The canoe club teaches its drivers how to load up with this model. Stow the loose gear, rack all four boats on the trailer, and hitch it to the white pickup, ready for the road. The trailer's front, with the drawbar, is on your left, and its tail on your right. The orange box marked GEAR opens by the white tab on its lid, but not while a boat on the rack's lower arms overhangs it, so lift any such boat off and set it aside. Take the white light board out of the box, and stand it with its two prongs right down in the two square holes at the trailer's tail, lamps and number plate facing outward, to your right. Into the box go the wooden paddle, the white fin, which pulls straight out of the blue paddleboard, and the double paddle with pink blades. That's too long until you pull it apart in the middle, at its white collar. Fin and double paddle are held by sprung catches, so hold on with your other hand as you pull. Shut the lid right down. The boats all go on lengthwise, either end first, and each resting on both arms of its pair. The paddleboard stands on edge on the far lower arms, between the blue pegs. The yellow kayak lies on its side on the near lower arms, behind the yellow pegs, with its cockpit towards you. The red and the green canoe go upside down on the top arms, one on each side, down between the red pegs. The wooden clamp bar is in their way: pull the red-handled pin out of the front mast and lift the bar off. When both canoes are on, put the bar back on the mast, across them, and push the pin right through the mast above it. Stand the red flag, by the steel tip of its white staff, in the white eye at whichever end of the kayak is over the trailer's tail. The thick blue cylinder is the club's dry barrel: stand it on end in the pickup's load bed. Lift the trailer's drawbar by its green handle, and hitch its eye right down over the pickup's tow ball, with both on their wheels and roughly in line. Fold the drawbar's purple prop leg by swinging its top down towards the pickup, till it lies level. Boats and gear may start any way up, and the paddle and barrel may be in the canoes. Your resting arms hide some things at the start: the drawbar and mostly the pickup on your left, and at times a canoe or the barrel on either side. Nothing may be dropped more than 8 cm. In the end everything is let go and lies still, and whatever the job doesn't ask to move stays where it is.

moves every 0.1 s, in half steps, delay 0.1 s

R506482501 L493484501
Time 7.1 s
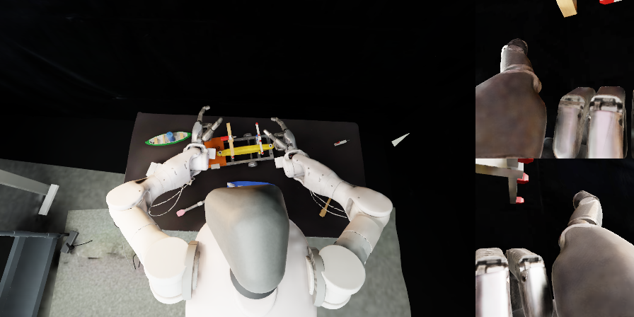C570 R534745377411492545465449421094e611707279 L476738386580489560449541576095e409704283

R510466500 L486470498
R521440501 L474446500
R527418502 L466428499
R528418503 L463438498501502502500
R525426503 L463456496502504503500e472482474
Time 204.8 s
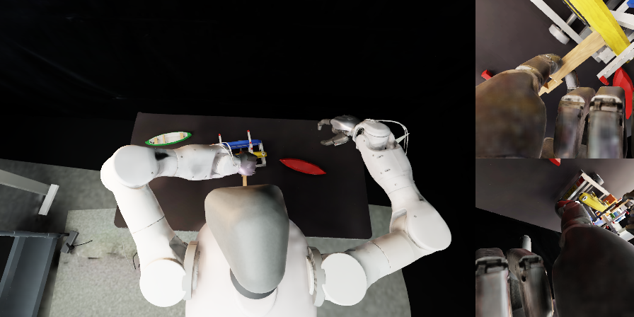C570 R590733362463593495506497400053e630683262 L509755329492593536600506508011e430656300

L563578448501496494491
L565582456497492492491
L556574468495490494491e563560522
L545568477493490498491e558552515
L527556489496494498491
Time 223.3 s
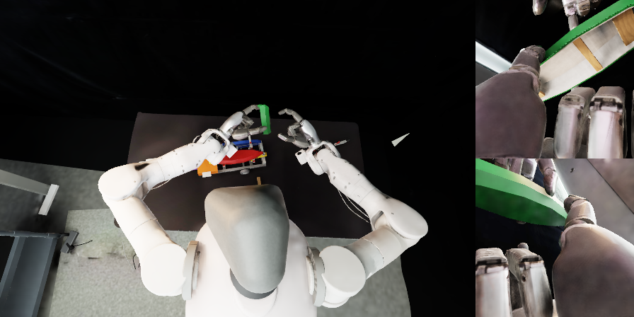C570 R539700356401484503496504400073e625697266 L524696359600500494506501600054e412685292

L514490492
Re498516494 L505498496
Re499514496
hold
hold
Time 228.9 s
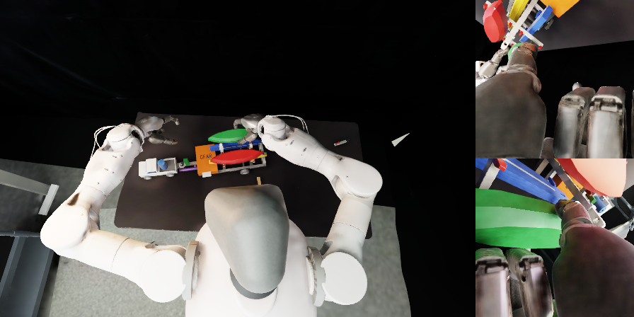C570 R502741366462592488517494402054e594687298 L432730362550587500497501600071e389674260

Re498488501 L430520499494492525500
L456512499497496515500
L480506500499498508500
L494502499
hold
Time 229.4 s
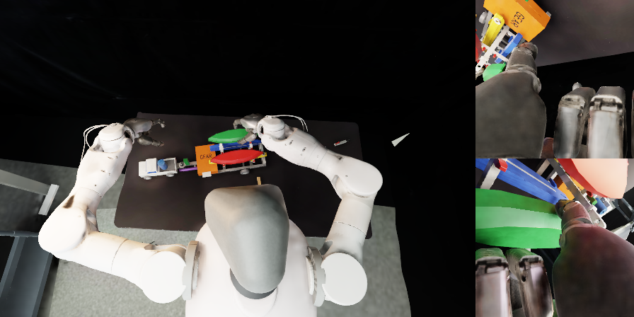C570 R502741366463592488517494402054e593686298 L418734361535594499492504600071e388673258

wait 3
R498510501497500500490
R498520501493500501490
R502522499494500499490
R502520499496500498490
R500520500
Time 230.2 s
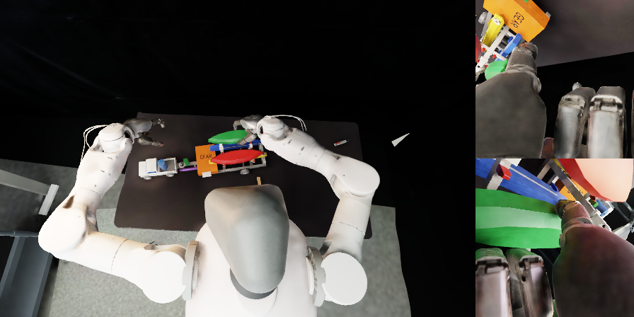C570 R502745366463592485517491402054e592687299 L418734361534594499492504600071e388673258

R499518498
R500510500500500500528
R501502502500500500528
R501500502500500500515
hold
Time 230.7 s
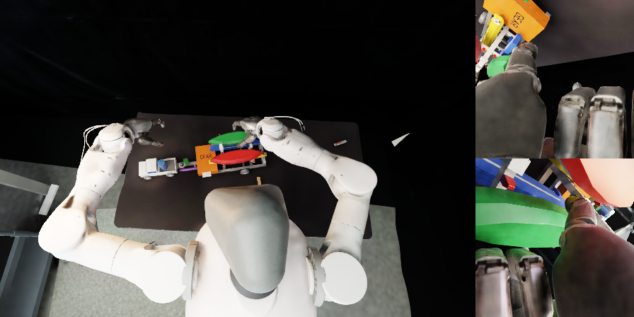C570 R501747366463592485517490402075e591688299 L418734361534594499492504600071e388673258

hold
hold
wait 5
R500484500 L513504490498506501460
R500466497 L524510479498510504460
R506456498 L545520457493520508483
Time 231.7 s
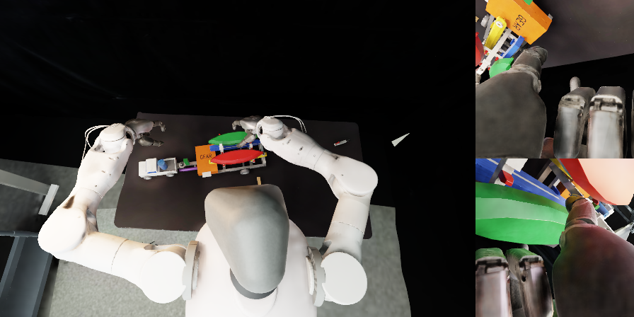C570 R501745366463592485517490402076e592687299 L420735360533594498495504600039e388673258

R513454500 L563528441491528512500
R537470499498500501500 L575530431493534513500
R562486497498500504500 L580534424492538516500
R590492498498500504500 L582536423492540516500
R610492497498500504500 L583534424495540517500
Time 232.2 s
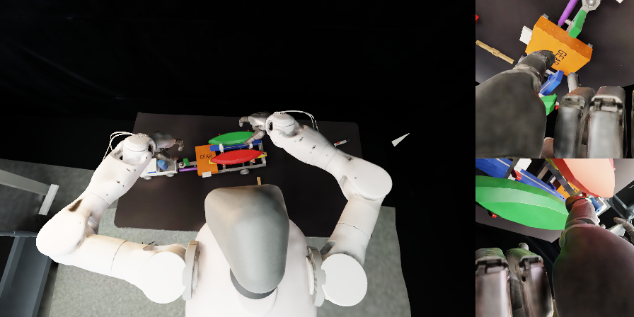C570 R512737365462591484518490402076e600683295 L439744342518597483524512596029e388674256

R620494497 L586536425498542517500
R620494494502502503500 L587538426500544516500
R622494496502504503500 L592538433501544512500
R623494498503506500500 L596538437503542510500
R622494496504506499500 L599540445506540508500
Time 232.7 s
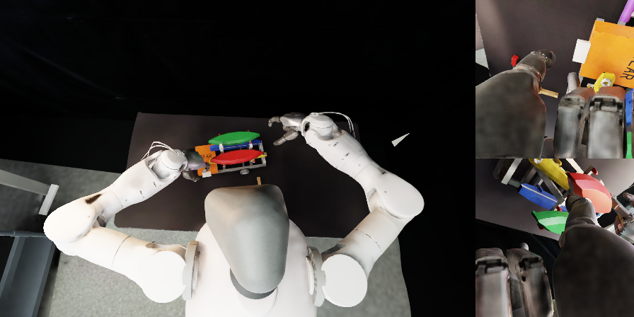C570 R544735364459590485517491402076e617682281 L463754322496598481558518579029e391674264

R620496494503508498500 L603540450508540504500
R620496494505508496500 L606540457511538501500
R620496494505508496500 L610542465512536499500
R610496495503510495500 L610540472513534497500
R600496495505508493500 L612538478515532496500
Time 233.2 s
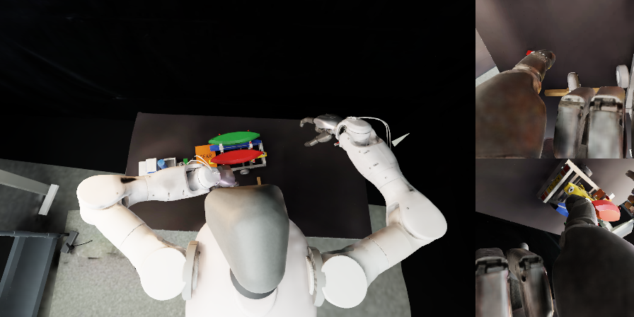C570 R576734363461592492510495401076e627680268 L492765311488599494582513556029e404678285

R570498496505506496500 L616538483516532495500e586544567
R544500498 L617538487516532495500e591546558
R520500500 L607534490513528494500
R506498501 L598530492515524496500
L571520493512518496500
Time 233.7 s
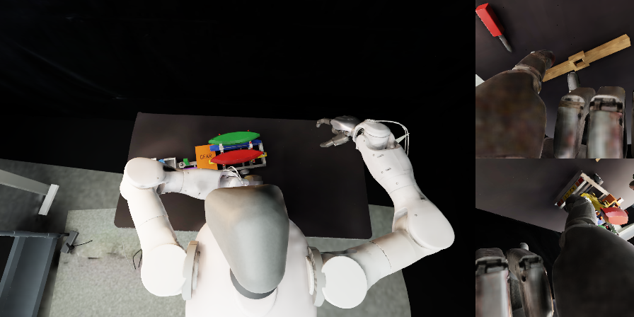C570 R590734362463593495506497400076e630680262 L521775308493599512595503532029e426687301

L545512493508512497500
L520506497e526496510
L506502498e512490506
hold
hold
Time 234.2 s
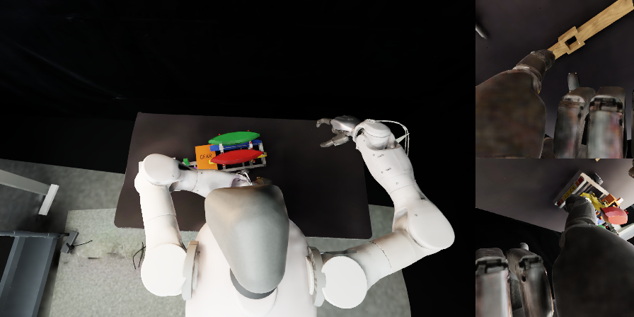C570 R590734362463593495506497400076e630680262 L529777307496598517597500525029e435689304

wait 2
L499512498
L500524497
L501532494498498501500
L501534494
L499532496e518504504
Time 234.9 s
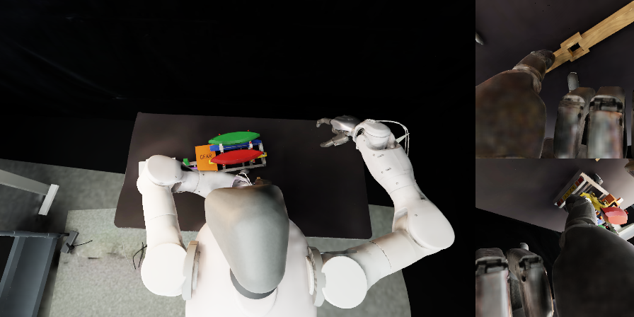C570 R590733362463593495506497400076e630680262 L529783306495598517597500526029e437691304

L499528496e519500505
L502514499
hold
L500502497499500498472
L500502497499500498472
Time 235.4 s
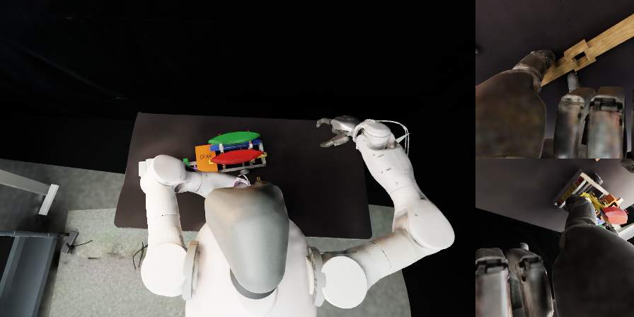C570 R590733362463593495506497400076e630680262 L529787306495598517597500526020e439692305

L499502498500500500491
L497500500498500501491
L497500500498500501491
hold
hold
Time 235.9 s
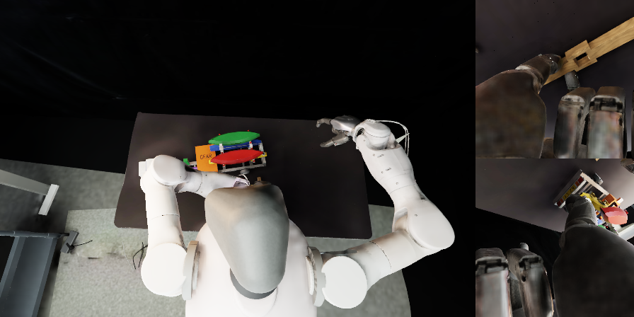C570 R590733362463593495506497400076e630680262 L529787306496599516597500526011e439692305

L499486506
L500470513
L501462517
L498464514
L501480507
L502494503
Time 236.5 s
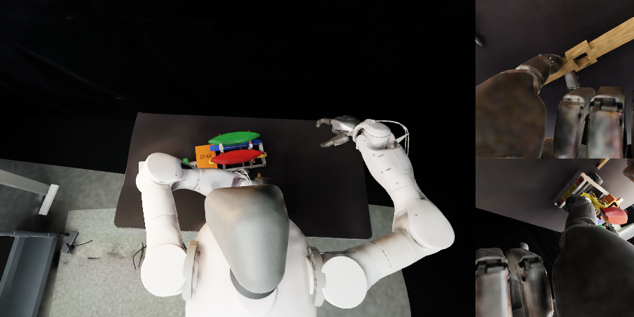C570 R590733362463593495506497400076e630680262 L529780308495599516597500526011e437688305

hold
hold
L499484498499500498491
L495468497496500498491
L486442496493500495491
L481420495489500493491
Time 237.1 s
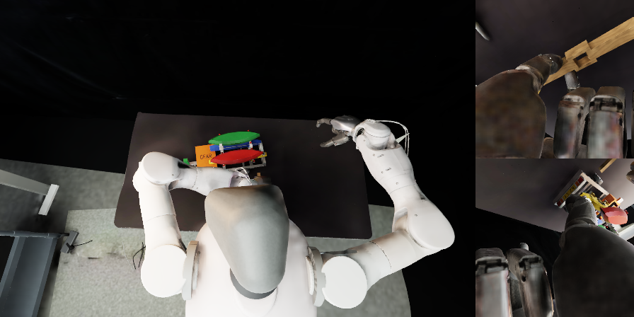C570 R590733362463593495506497400076e630680262 L528774308496599514597500526011e434684304

L476404499489498493491
L473392498491498492491
L468394505495500491491
L464398513498500491491
L463414527502498493491
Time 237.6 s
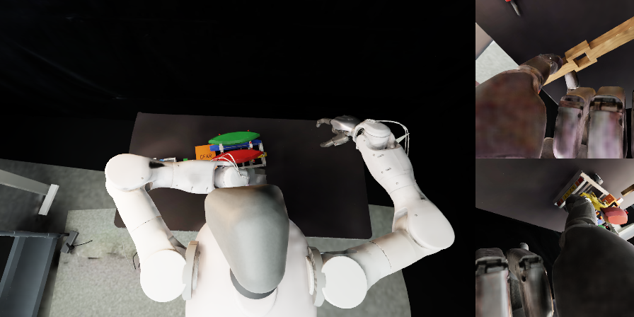C570 R590733362463593495506497400076e630680262 L520748307504600505596495526011e419671297

L458428538509498495491
L450444557513498497491
L446456573516498500491
L439466581517498502491
L436474586517498505491
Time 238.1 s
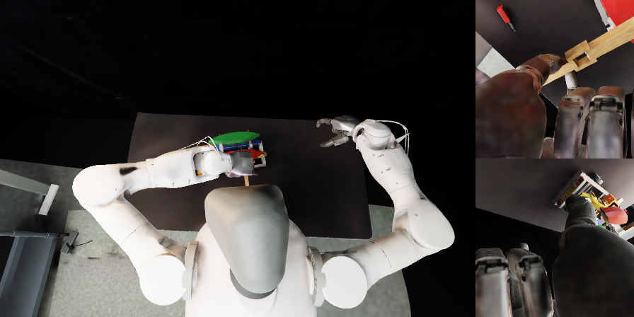C570 R590733362463593495506497400076e630680262 L507732322505599515596491527011e407664287

L434482585512496509491
L433486580507498509491
L440496563501498507491
L449506548494498505491
L462510530491498502491e509484505
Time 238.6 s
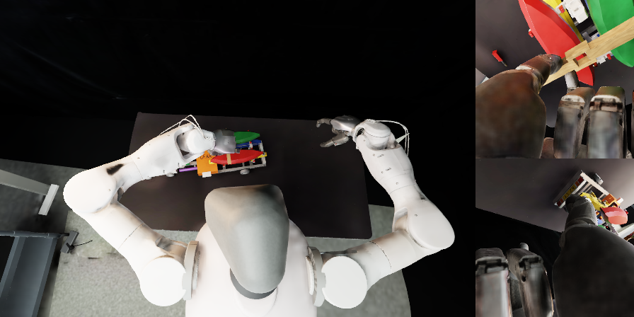C570 R590733362463593495506497400076e630680262 L489729342498598521595496529011e405662284

L474510518490498500491e512480506
L487502510
hold
hold
hold
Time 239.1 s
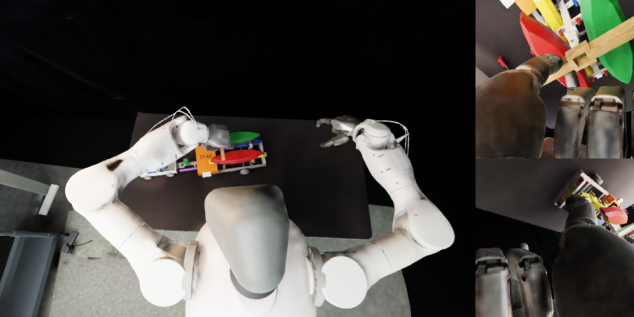C570 R590733362463593495506497400076e630680262 L484731346497599516595498531011e406660285

hold
L500502500500502497491
L497508500502502496491
L496514498
L499518498
L500522500e511490507
L500524500e512488509
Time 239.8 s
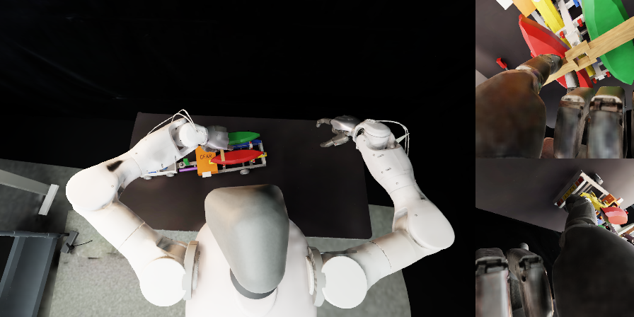C570 R590733362463593495506497400076e630680262 L484734345499599517595496530011e406661285

L498522501
L500524500
L500522500
L500520500
L500512500e509492505
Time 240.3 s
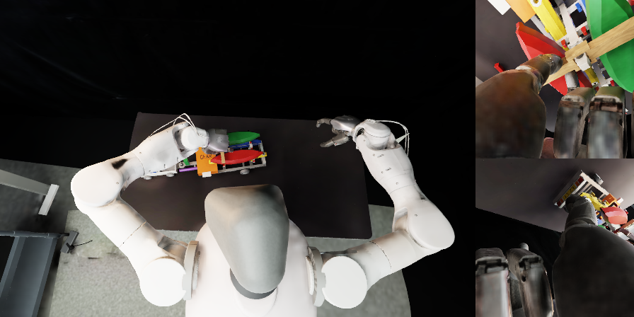C570 R590733362463593495506497400076e630680262 L484740345499599517595496530011e407660286

Le508488504
hold
hold
hold
L501500502500500500517
L501500502500500500517
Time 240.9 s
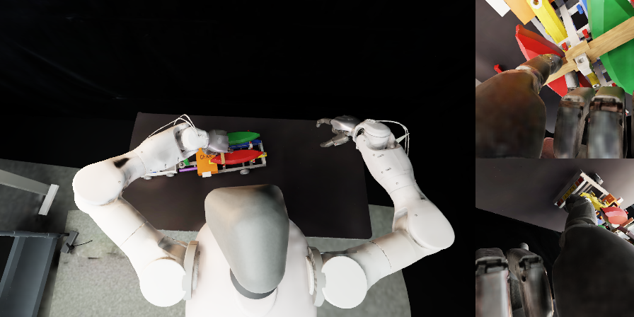C570 R590733362463593495506497400076e630680262 L484741345498599517595496530012e408659287

L500500500500500500511
hold
hold
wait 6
L496482495
L492466493
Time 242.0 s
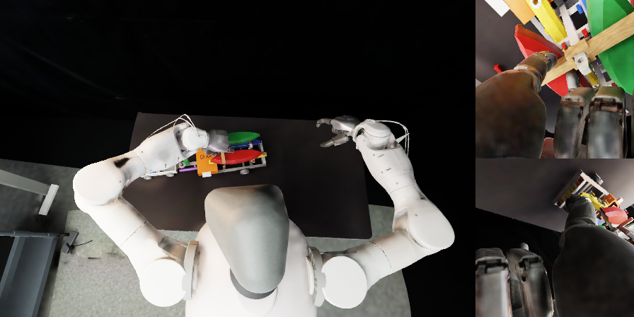C570 R590733362463593495506497400076e630680262 L484740345499599517595496530023e408659287

L491460489499498498500
L494460482496496495500
L501480466490490490500
L509500453483486485500e483496478
L515522432474478477500e475510471
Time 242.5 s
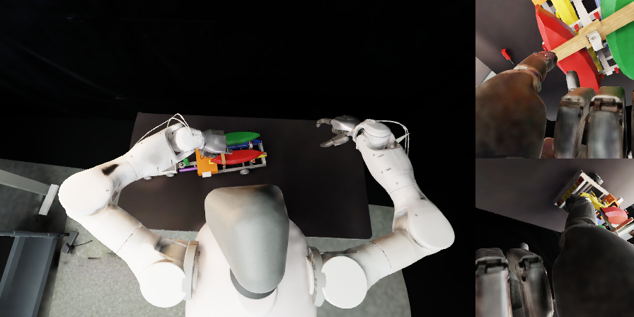C570 R590733362463593495506497400076e630680262 L484732338504599511593493535023e403658280

L522536414470470468500
L521560410471464469500
L520576416475462471500
L519586421476460476500
L520594426476458479500
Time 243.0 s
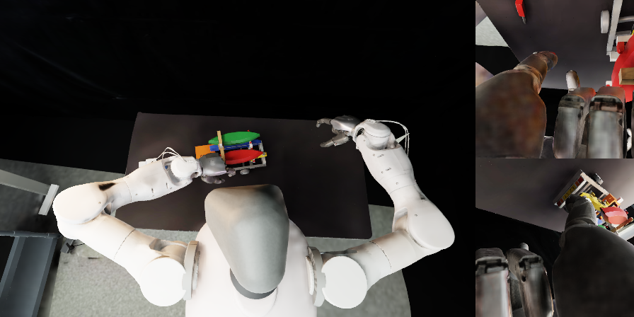C570 R590733362463593495506497400076e630680262 L490747317531595492574482565023e396668273

L520596428474454483500
L516598426469452486500
L511586433467456490500
L507574441468460492500
L503550459478472495500
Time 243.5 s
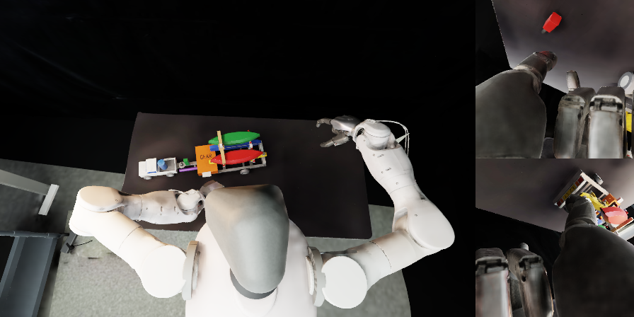C570 R590733362463593495506497400076e630680262 L494771298549586485537496593023e397681276

L502530473484482500500
L501512489493490501500
L500502497
hold
hold
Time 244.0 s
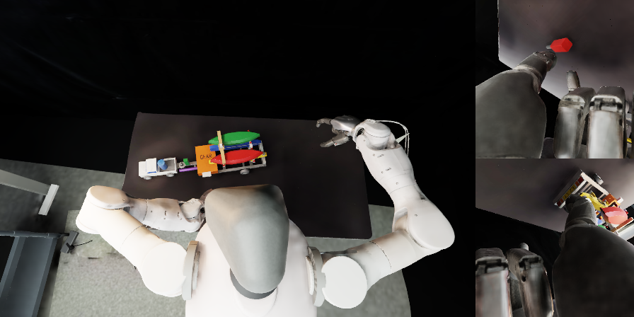C570 R590733362463593495506497400076e630680262 L494777294552584483525504597023e399687278

L508512497
L513522494
L518528494
L519530492
L517526492
L515524493
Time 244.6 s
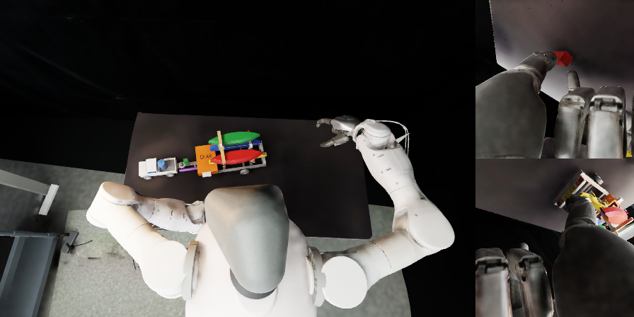C570 R590733362463593495506497400076e630680262 L498783292552584483525504597023e403692282

L510514497
L504504499
L500500500502502499475e494504492
L498500501500502500475e494504492
L497502500500500500491
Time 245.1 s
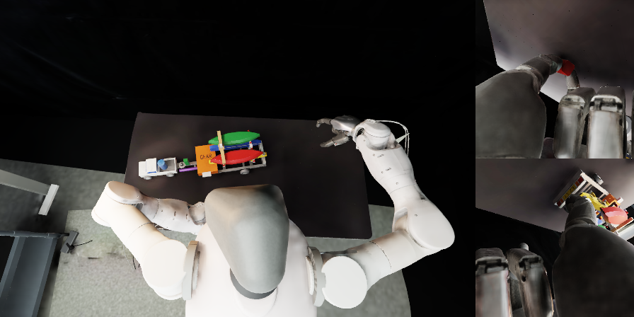C570 R590733362463593495506497400076e630680262 L500785292552583483526504597011e405695283

L499500498500500500491
L500500500500500500491
hold
hold
L499484511
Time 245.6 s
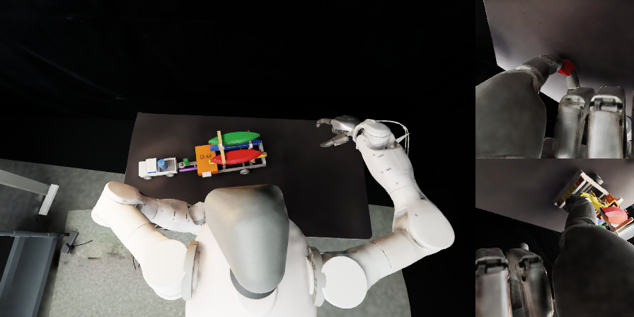C570 R590733362463593495506497400076e630680262 L499786292552583483526504597011e404694282

L498470520
L500464523
L500466523
L501480514
L501494504
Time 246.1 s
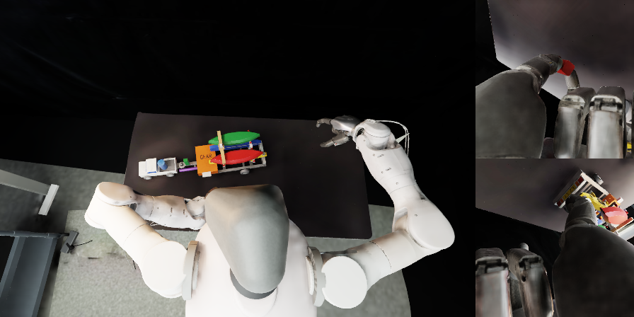C570 R590733362463593495506497400076e630680262 L499779297552584483526504597011e402690281

hold
hold
L495488509499498498491
L488476517496496495491
L475456533493490491491
L465440546492486486491
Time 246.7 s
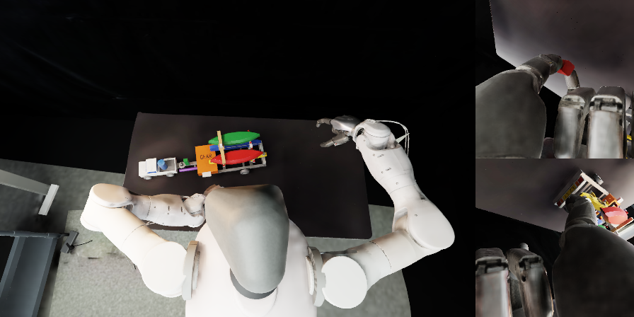C570 R590733362463593495506497400076e630680262 L497774300555582482523506597011e399687278

L456428555492486483491
L452422558491486482491
L449418561491486479491
L447418559493488478491
L446420560494490479491
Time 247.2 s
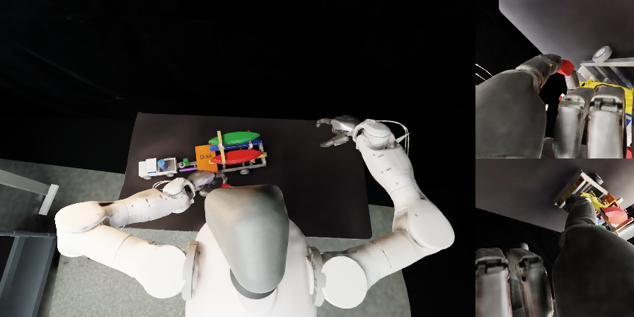C570 R590733362463593495506497400076e630680262 L484754315570569483512512599011e390678262

L446424560494490482491
L452438558497488490491
L459450558499488496491
L463468562502486506491
L464482567507484515491
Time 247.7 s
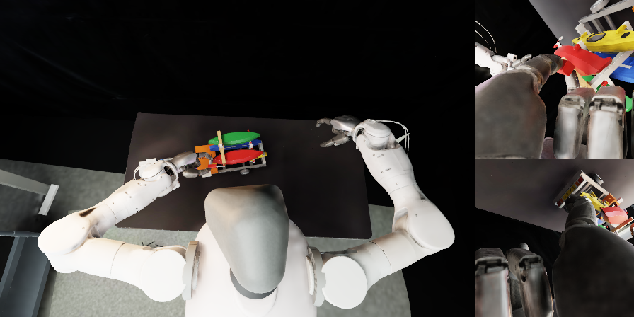C570 R590733362463593495506497400076e630680262 L471738331578561489503515599011e387676253

L468494569510482523491
L472504571509480528491
L482504555507484522491
L491504537507488515491
L496504518503494508491
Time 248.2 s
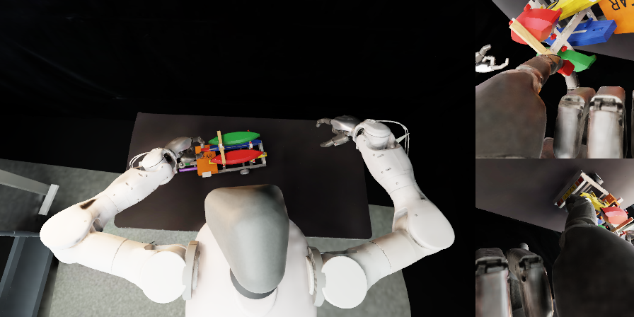C570 R590733362463593495506497400076e630680262 L464737347565576505484506599011e388674258

L500500503
hold
hold
L507498502504500499491
L515496503508500497491
L517498502
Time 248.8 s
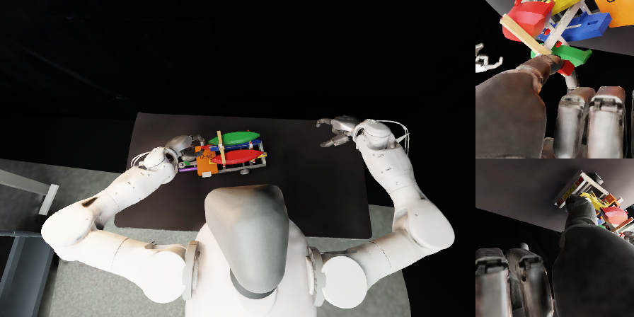C570 R590733362463593495506497400076e630680262 L465737349564576509483503598011e389674260

L517500502
L518502504
L518500504
L518500504
L520498502
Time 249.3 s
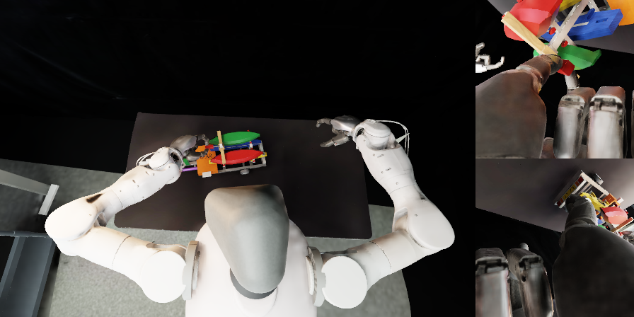C570 R590733362463593495506497400076e630680262 L469737350564576509483502598011e390674263

L520498502
L519498505
L518498504
L517498502
L510498503
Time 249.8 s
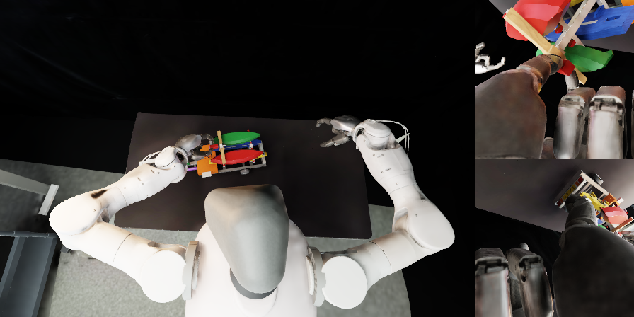C570 R590733362463593495506497400076e630680262 L474737351564576509483502598011e391674267

hold
hold
hold
L500498500500500500526
L500498500500500500526
L500500500500500500517
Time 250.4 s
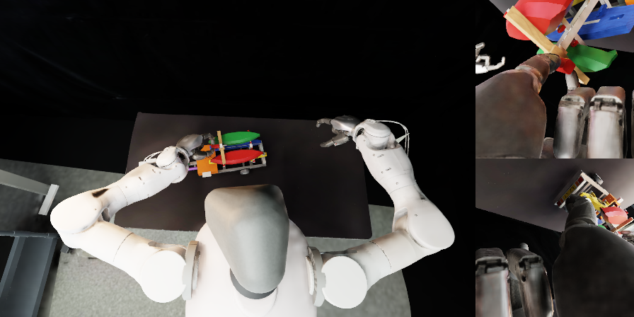C570 R590733362463593495506497400076e630680262 L475737351564576510483502598023e392674267

hold
hold
hold
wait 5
R507516502501500492460 L500482500
R517530505503498485460 L500466500
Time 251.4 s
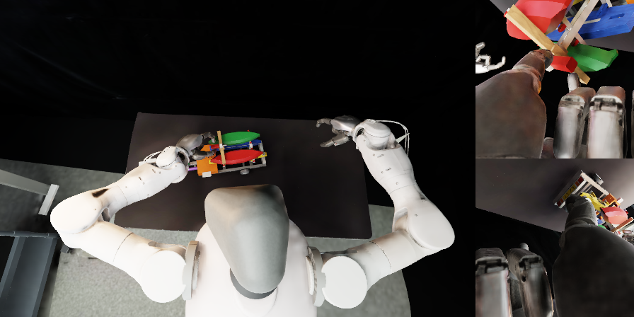C570 R590734362464593495506497400064e630680263 L475736351564576509483502598032e392673267

R533554510507492474476 L497458502
R548574516510490464491 L494456502
R556586520511490459500 L478476507501502504500
R563594522513490454500 L459496512501502507500
R565594525510490454500 L428508518501504512500
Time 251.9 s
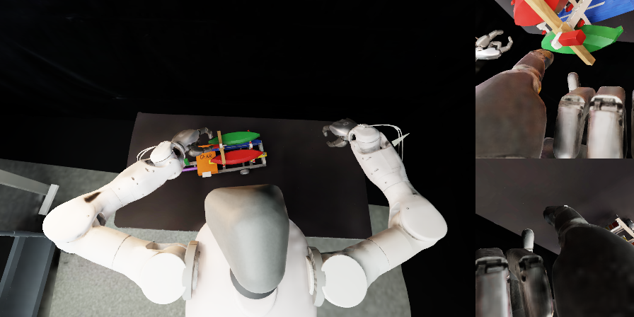C570 R603752366495600502513503401026e627682267 L471728352563577509484502599032e390672263

R567594526508492455500 L406516523502508516500
R561584523506494459500 L393518526499506518500
R556574520505494461500 L387516525498506520500
R540552515503496472500 L385512522496506521500
R525532509499498483500 L385512519493506521500
